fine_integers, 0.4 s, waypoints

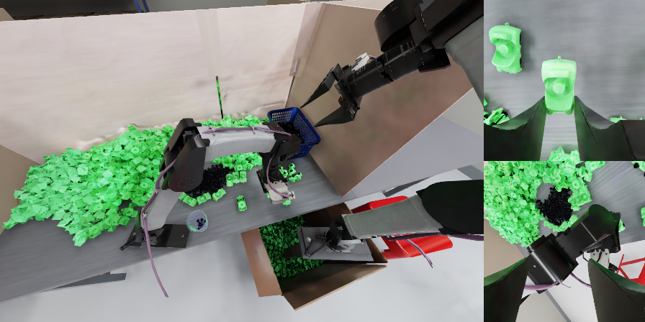R 259 -182 352, 37 51 -78, -39 -67 -63, 65. L 181 -94 62, -35 -12 -93, -21 98 -5, 30. Camera -75 -1 569, 61 3 -79, 3 -100 -2
25887,-18182,35168,-23952,6738,-3024,6488,18132,-9410,6247,2768,-27603,1259,3004

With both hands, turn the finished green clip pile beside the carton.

25873,-18240,35246,-23975,6681,-3116,6536,15976,-8493,2257,2600,-26156,362,0
